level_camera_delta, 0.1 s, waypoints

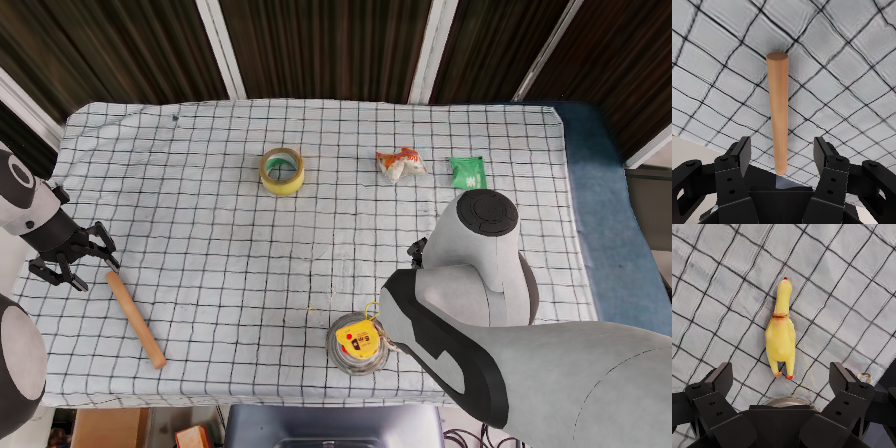R 172 749 207, 1 100 0, 49 0 -87, 85. L -466 756 237, 27 89 -37, 80 0 60, 55. Camera 866, -1 91 41, 100 1 0

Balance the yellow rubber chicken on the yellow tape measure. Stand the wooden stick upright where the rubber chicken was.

R500510500500501501481 L500510495500500500501
